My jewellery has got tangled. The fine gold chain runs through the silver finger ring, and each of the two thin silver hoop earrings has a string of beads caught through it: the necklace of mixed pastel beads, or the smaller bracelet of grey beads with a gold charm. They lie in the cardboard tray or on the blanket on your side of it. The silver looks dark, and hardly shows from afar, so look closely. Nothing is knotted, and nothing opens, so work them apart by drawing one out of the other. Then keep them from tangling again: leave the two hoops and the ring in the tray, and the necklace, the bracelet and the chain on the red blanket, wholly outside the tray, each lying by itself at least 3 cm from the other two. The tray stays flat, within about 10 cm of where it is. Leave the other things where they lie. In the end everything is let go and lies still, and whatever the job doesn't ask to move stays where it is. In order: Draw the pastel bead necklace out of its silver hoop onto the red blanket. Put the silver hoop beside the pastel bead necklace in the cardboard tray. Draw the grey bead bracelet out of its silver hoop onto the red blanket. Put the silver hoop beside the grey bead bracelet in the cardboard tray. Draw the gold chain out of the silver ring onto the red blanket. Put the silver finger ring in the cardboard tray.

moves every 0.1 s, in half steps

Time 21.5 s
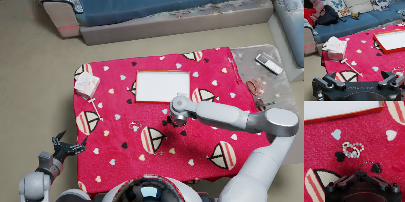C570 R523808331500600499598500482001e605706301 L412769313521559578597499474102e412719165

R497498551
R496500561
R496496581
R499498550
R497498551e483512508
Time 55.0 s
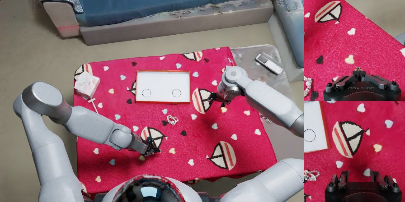C570 R570784349500600500598500482049e626680283 L505809297556583493454524414002e405676316

L483488496499498468499
L484492502499498468499
L484498504499498472499
L482502506499498474499
L490502505501498486499e470524477
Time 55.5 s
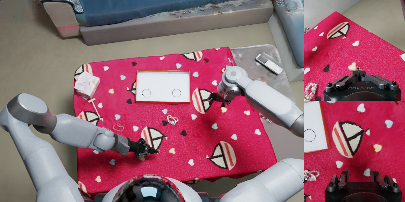C570 R570784349500600500598500482049e626680283 L501806296578563493463535414002e391682308

L491506507e483512486
L503496506
L502496504
hold
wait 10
L481486510495490511499
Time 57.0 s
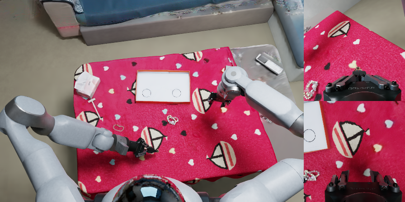C570 R570784349500600500598500482049e626680283 L501806297578562493464536414002e389684306

L460472520492480523499
L454466521492478525499
L455472512490478523499
L465484509490478523499e482472482
L478492504490478525499e493486493
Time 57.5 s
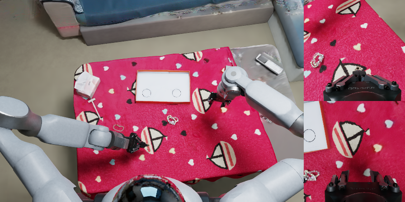C570 R570784349500600500598500482049e626680283 L489801303562578503477522405002e383672301

L486494503490478525499
L488494505490480523499
L487494507492480523499
L485496510492480525499
L485498510492480525499
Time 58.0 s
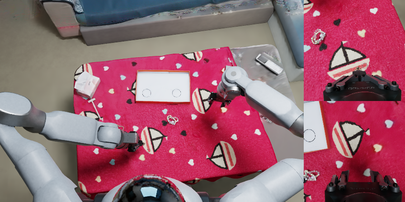C570 R570784349500600500598500482049e626680283 L484801305541591506494509401002e386669304

L483498514492478525500
L483500510492478525500e551476533
L483502512492480525500e564470538
L479504516493480527500
L482504518492478525500
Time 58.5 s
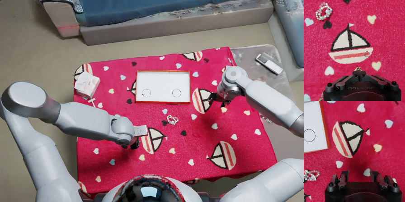C570 R570784349500600500598500482049e626680283 L478801307514599503517500401002e399666312

L486506517494478523500e578468533
L482508520494480525500e594454533
L477534528497490514500
L475558537
L472562525e531514513
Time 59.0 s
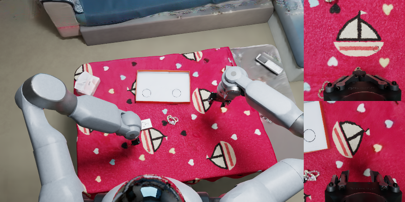C570 R570784349500600500598500482049e626680283 L474808311503600499527499404002e413663318

L490552521e552504517
L502542522
L506536518
L505530514e543506512
L503522510e543496510
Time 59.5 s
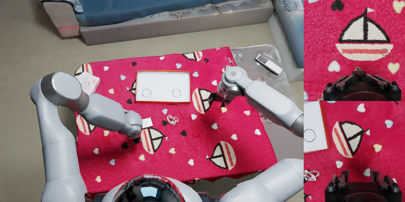C570 R570784349500600500598500482049e626680283 L475817314502600499527499404002e422665321

L499516512
L501516510
L503516508
L503514506
L503514508e518504504
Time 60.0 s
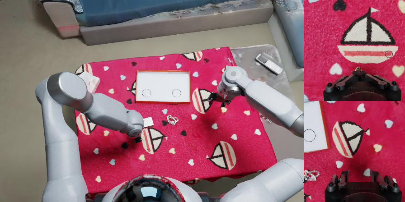C570 R570784349500600500598500482049e626680283 L476820316502600500527499404002e426667322

L503514506e520506504
L501512506
L500508504502500502516
L500506500502500502516
L500504498500500500512
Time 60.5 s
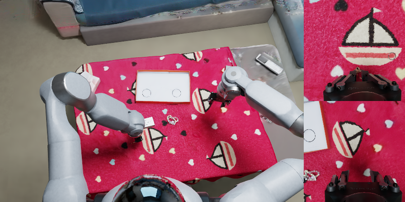C570 R570784349500600500598500482049e626680283 L476821317501600501528500404013e428667322

L500502498
hold
hold
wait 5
L507462491
L512424483500496500500
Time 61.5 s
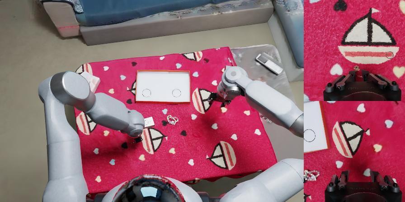C570 R570784349500600500598500482049e626680283 L476817316501600501529500404016e428665322

L535438464500494498515
L543476446500494500515
L541492442498494500510
L529494463
L522504474
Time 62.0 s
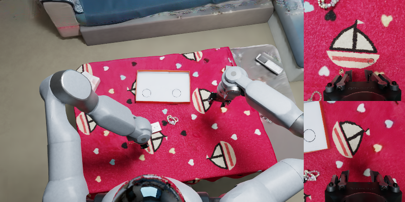C570 R570784349500600500598500482049e626680283 L484812308501600501534501406030e430663322

L522512474
L521512472498498498500
L518508480e498526504
L514506483e494526503
L513504485
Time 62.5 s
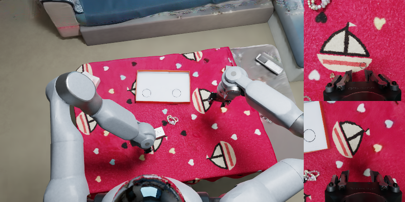C570 R570784349500600500598500482049e626680283 L488814303502600501535500406030e432668323

L511504489
L511504489
L511504489
L511502491500498500500e496520500
L509502491e492520501
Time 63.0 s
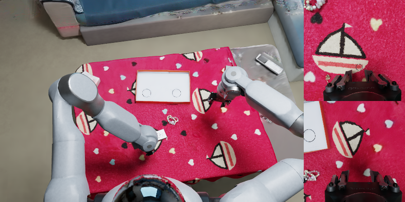C570 R570784349500600500598500482049e626680283 L489816301501600501535500406030e433671323

L505500493
hold
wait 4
L500512500
L498524498
L496528500
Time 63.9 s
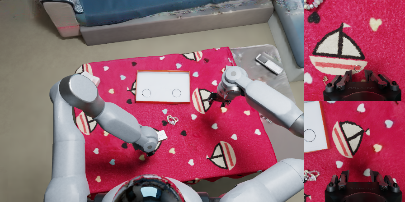C570 R570784349500600500598500482049e626680283 L490818300502600500536500407030e432674323

L498524500
L500518502e494524501
L500516500e492524499
L500510500
L502506502
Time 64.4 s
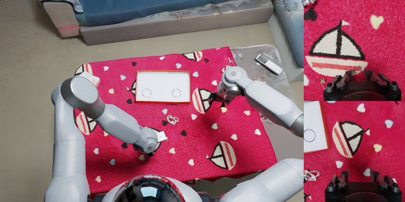C570 R570784349500600500598500482049e626680283 L489822300501600500536500407030e432678323

L502504502500500500492
L502504502500500500492
L500504504502500500473
L498506504502500500477
L498504502500500500483
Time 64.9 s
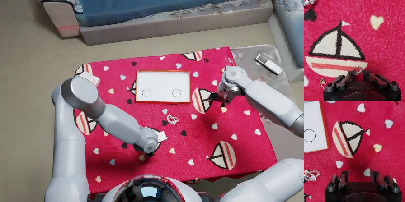C570 R570784349500600500598500482049e626680283 L490822300502600500536500407018e431678323

L498504502500500500483
L498484502500500500483
L498464502
L502452502
L502450498
L502450498
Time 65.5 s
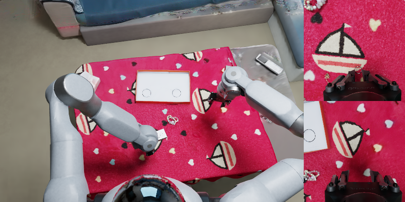C570 R570784349500600500598500482049e626680283 L489813300501600500536500407018e429672323

L502450498
L502470500
L500490500
hold
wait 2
L505500530
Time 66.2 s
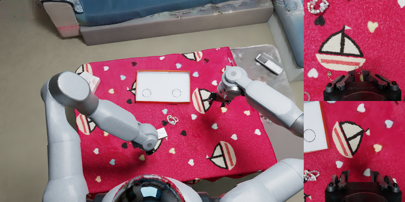C570 R570784349500600500598500482049e626680283 L490808300502600500536499407018e428667322

L512500559502500498490
L516500583506498495490
L514500579
L514500579e522478500
L516500581504500498490e530474501
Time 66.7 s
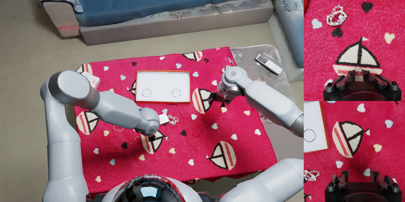C570 R570784349500600500598500482049e626680283 L493808315504600500536498407018e429665322

L514500585
L510502581504498498490
L512500581
L512502577502498498490e524494502
L516502579502500496490e530494501
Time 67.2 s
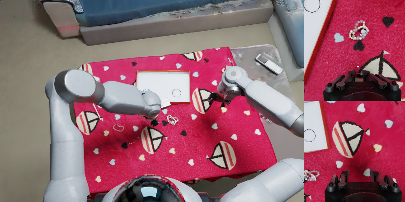C570 R570784349500600500598500482049e626680283 L497808335507600501535499406018e434663322

L512500583
L510500583504498498490
L512502579
L510502577504498498490
L514502579
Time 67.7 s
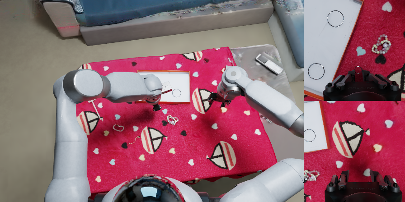C570 R570784349500600500598500482049e626680283 L500807354509600503536499407018e439666323

L512502579
L512502579504500498490
L510506581
L510512579
L513512575504500498490
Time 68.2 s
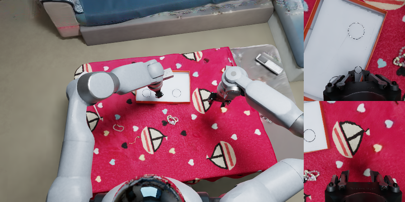C570 R570784349500600500598500482049e626680283 L503809372511599504535500406018e446673323

L507506550
L507518527
L508532519
L508536515
L508526517
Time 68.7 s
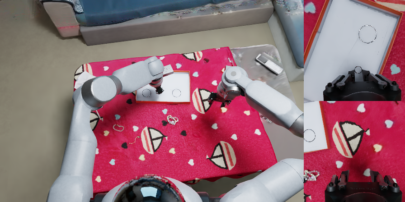C570 R570784349500600500598500482049e626680283 L504815378511599505535500406018e446684323

L508520515
L507514509
L505512506
L502512504
L504514500
